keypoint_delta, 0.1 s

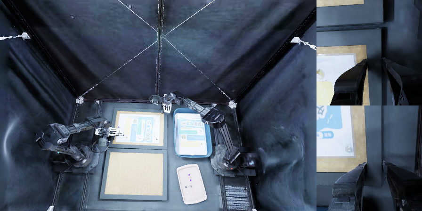R 65 1217 561, -32 94 -8, 4 10 99, 26. L -292 1211 341, 3 97 -24, -100 4 4, 26. Camera 1238, 3 90 44, 100 -3 0

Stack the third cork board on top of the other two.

R501486503500503528498497476 L498487502527499498476501501
